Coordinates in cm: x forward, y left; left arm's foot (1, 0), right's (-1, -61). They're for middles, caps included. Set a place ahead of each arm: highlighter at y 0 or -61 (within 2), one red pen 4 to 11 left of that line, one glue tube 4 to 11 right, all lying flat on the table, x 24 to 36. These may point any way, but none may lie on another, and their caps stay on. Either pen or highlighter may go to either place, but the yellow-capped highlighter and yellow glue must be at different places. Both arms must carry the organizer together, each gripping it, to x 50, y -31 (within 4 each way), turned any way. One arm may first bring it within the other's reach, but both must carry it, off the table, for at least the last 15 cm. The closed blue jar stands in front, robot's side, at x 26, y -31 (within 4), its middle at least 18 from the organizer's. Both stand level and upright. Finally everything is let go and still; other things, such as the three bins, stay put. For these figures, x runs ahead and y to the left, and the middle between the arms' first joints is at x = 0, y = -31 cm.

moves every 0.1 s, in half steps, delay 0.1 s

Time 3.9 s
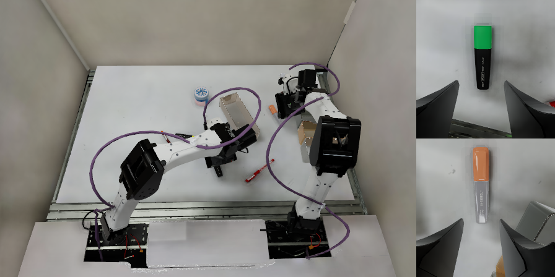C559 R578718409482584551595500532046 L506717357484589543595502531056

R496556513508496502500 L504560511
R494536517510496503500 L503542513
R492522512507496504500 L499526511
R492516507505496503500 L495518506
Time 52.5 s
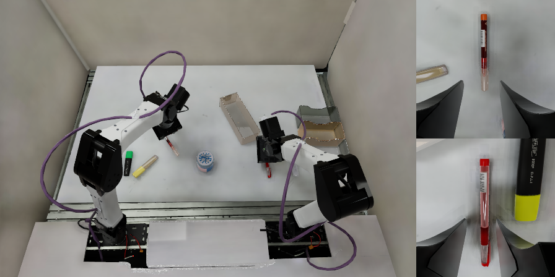C559 R556729364501590544600497503038 L457709382474589538584501555043

R493494501
R497494501
R500494500
R502470501 L498514504
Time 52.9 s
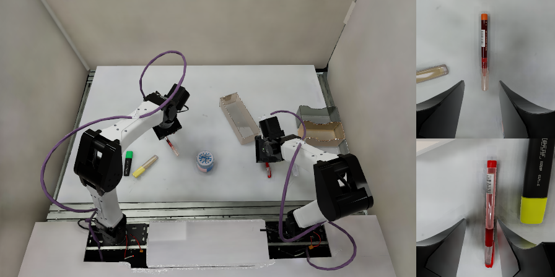C559 R554730364499590544600500504039 L457709382474589538584501555042

R502448501 L497528505
R502424501503520499500 L496550509
R501400507507538499500 L494568513
R501394512511558496500 L490578511
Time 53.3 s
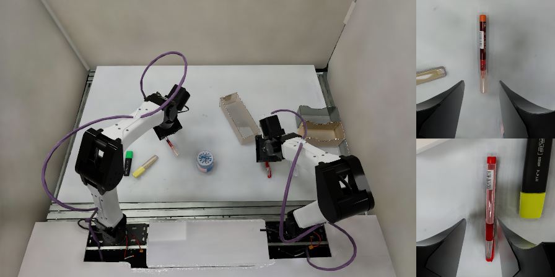C559 R554726364499590543600500501039 L457711383474589538584501555042

R506400510510570494500 L494576513502498501500
R510414512506580492500 L497564514
R515420514507584490500 L499556515
R512432526506588487500 L496548512
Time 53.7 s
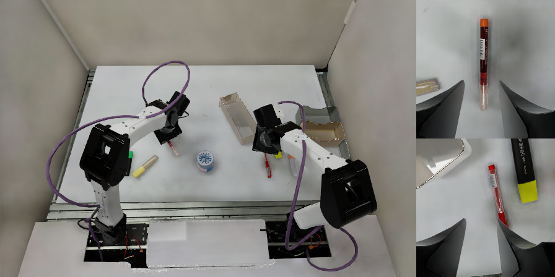C559 R551713368510588547597503474039 L456721384473589536583503556042

R511442528505588485500 L496544509
R510454534505586485500 L495536506
R510460534506584483500 L494530504
R514466531506578483500 L495522502
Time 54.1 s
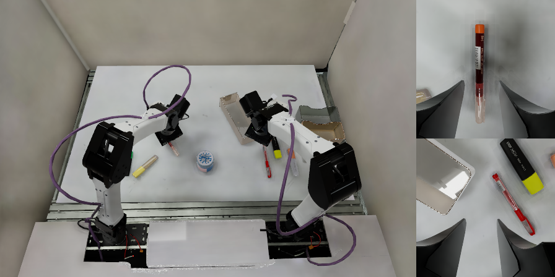C559 R547708375528587541581502441039 L456726385473589537582501557042

R513470527505572480500 L495518497
R517472520505564480500 L494516495
R518470513504556479500 L494516495
R521470508503548481500 L493516492
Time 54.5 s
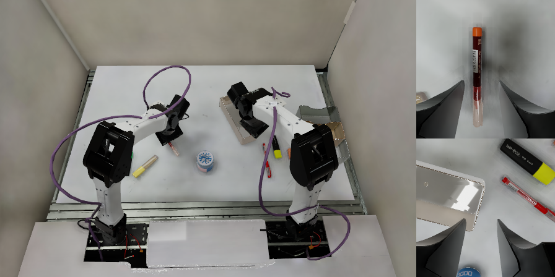C559 R544708383541586531558501419039 L457727386474589538582500557042

R521468502503540481500 L493514492
R524468496501530480500 L493516492
R526468493501522480500 L493516492
R526468488500514482500 L493516492
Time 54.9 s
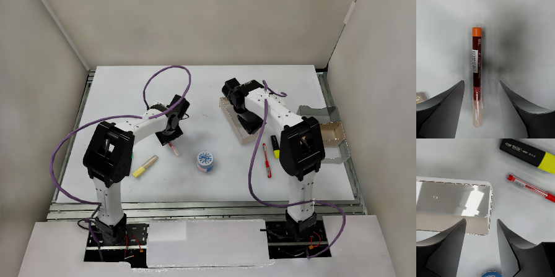C559 R542708386547585523542501409039 L457727386474589538582500557042

R527468487500508482500 L493516492
R527468487499504484500 L493516492
R523468489501502485500 L495512493
R522468491501502485500 L496506498
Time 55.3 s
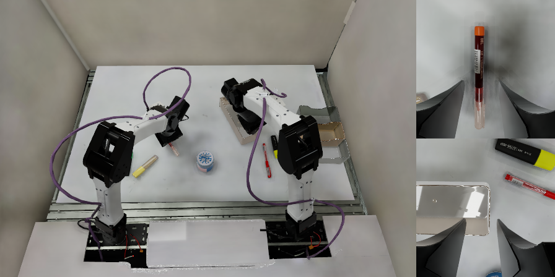C559 R543707386549585521538501408039 L456728385473589538582501557042

R522468491501500485500
R522468491501500485500
R521468493501500485500
R521470493501500485500
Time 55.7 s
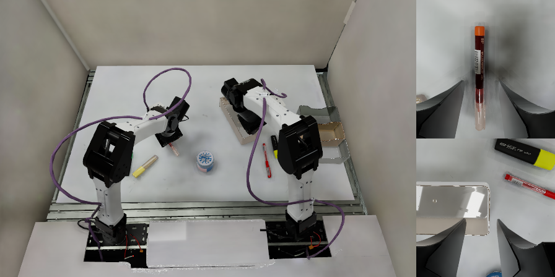C559 R543707386549585521538501407039 L456729385474589538583501556042

R521470493501500485500
R522470491499500484500
R522470491499500484500
R522470491501500485500
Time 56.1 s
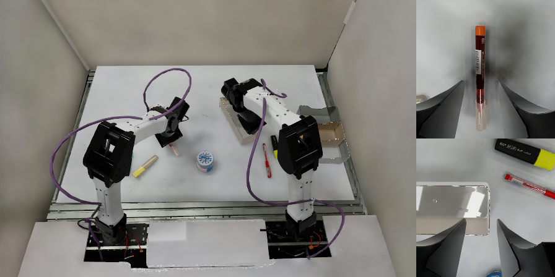C559 R543707386549585521538501407039 L456729385473589538583501556042

R522470491501500485500
R522470491501500485500
R522470491501500485508 L499498502500500500460
R522470491501500485507 L497498501500500500460
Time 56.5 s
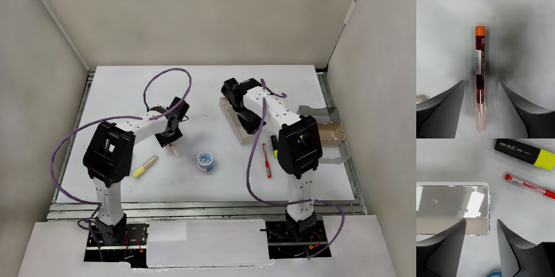C559 R543707386549585520537501407040 L456729385473589538583501556035

R522470491501498485505 L500498500500500500472
R521472493500498487500 L500500500500500500490
R517476493499500488500 L500498500500500500490
R515480492498500490500 L500500500500500500490
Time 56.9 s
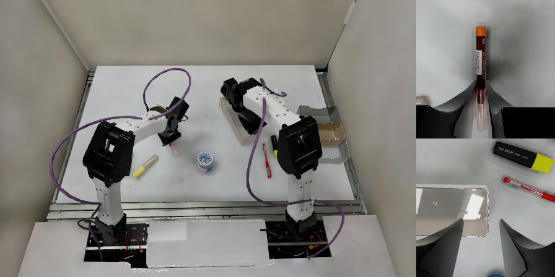C559 R544706386552583521538500407046 L456729385473589538583501556010

R515502492500500491500 L500500500
R513530491497500492500 L503500499
R514556489497500492500 L502498501
R512570490498500495500 L502498501
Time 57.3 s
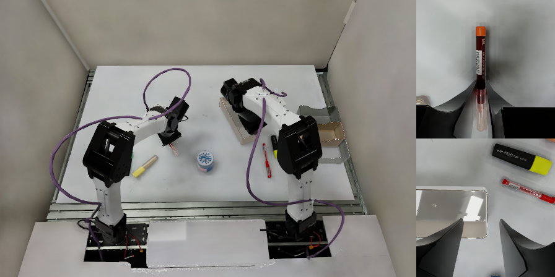C559 R544707385553582521537499407046 L456729385473589538583501556010

R509568496
R506560501
R504546504
R505536503
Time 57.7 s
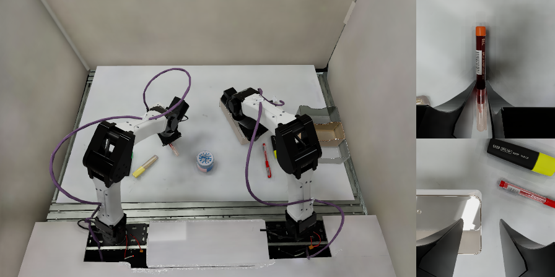C559 R545717384553582520537498407046 L456729385473589538583501556010

R507522499
R508514497
R510508494498500495500
R511508492498500495500
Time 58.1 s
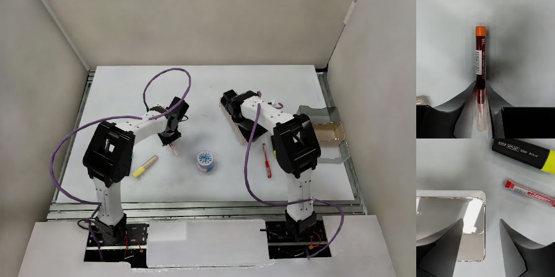C559 R545720385552582522537500407046 L456729385473589538583501556010

R512508490497500492500
R512508490496500494500
R512506490496500494500
R512506490496500494500
